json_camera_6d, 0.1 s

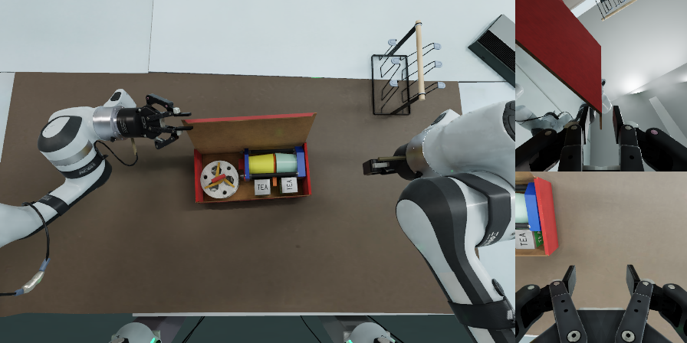R 301 -3 633, -4 13 99, 100 -5 5, 61. L -176 -124 639, 99 0 -13, -5 -93 -37, 31. Camera 882, 2 -15 -99
{"right": {"position": [0.301, -0.003, 0.633], "rotation": [-0.059, -0.990, 0.131, 0.997, -0.053, 0.051], "gripper": 0.061}, "left": {"position": [-0.176, -0.124, 0.639], "rotation": [0.120, -0.370, 0.921, -0.048, -0.929, -0.366], "gripper": 0.031}}

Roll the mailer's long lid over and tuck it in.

{"right": {"position": [0.316, -0.002, 0.624], "rotation": [-0.067, -0.987, 0.146, 0.997, -0.063, 0.034], "gripper": 0.061}, "left": {"position": [-0.176, -0.124, 0.639], "rotation": [0.120, -0.370, 0.921, -0.048, -0.929, -0.366], "gripper": 0.030}}
